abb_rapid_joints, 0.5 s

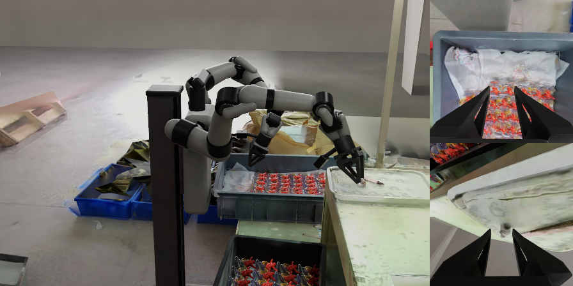R joints 14 149 38 -92 -13 -52 -40, 579 -403 330, 41 -39 -82, 39 89 -24, 41. L joints -97 54 -97 -118 10 -40 -76, 237 71 177, -44 -2 -90, -4 100 0, 46. Torso joints 520. Base. Camera 292 -1860 963, -10 93 -34, 99 10 0
T_ROB_R: MoveAbsJ [14.5,149.2,37.8,-91.6,-12.7,-51.8,-40.1], vmax, fine, tool0;
T_ROB_R: g_MoveTo 40.7;
T_ROB_L: MoveAbsJ [-97.0,53.6,-97.5,-118.3,10.2,-39.7,-75.5], vmax, fine, tool0;
T_ROB_L: g_MoveTo 45.6;
Set_torso [520.0];
Set_base [0.0,0.0,0.0];

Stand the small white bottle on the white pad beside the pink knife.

T_ROB_R: MoveAbsJ [8.8,149.3,37.3,-93.9,-7.9,-54.0,-43.9], vmax, fine, tool0;
T_ROB_R: g_MoveTo 42.4;
T_ROB_L: g_MoveTo 46.0;
